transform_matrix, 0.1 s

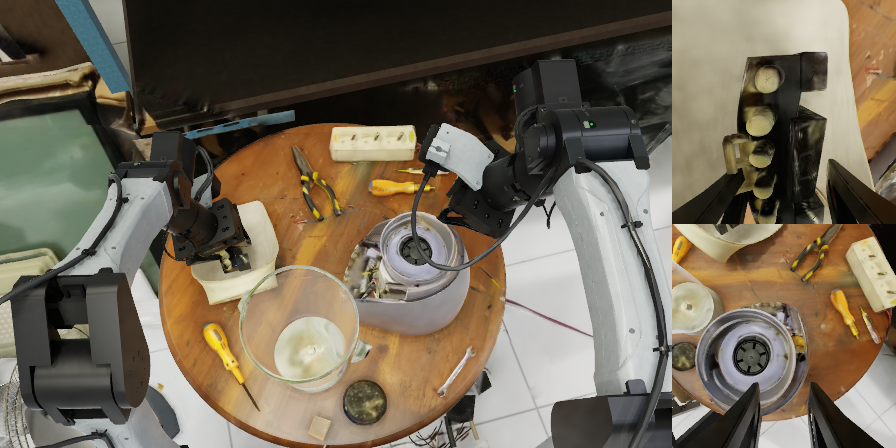R 345 -134 256, 19 45 -87, 91 -41 -2, 34. L 369 191 70, 8 -30 -95, 28 -91 31, 54. Camera 19 -4 875, 44 3 -90, 1 -100 -2
right matrix: 0.367 0.911 0.189 0.345 0.790 -0.412 0.454 -0.134 0.492 -0.017 -0.871 0.256; gripper: 0.034
left matrix: 0.956 0.283 0.080 0.369 0.294 -0.909 -0.296 0.191 -0.011 0.306 -0.952 0.070; gripper: 0.054

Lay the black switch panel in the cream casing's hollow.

right gripper: 0.035
left matrix: 0.958 0.278 0.067 0.367 0.285 -0.912 -0.295 0.194 -0.021 0.301 -0.953 0.084
